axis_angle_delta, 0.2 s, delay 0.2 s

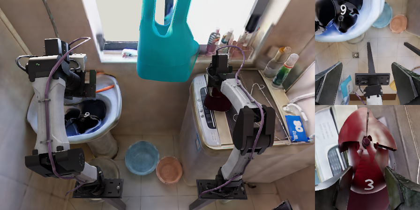R 475 -303 958, 71 -36 -61, -25 -93 27, 55. L 273 309 1093, 48 0 -88, -1 -100 0, 87. Camera -160 24 1664, 57 -1 -82, 1 -100 1

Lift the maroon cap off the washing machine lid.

right position: -0.9 2.1 5.9; rotation: 0.23 -0.51 0.83 12.6; gripper: 1.4
left position: 0.6 -1.4 -0.7; rotation: -0.26 -0.27 -0.93 7.2
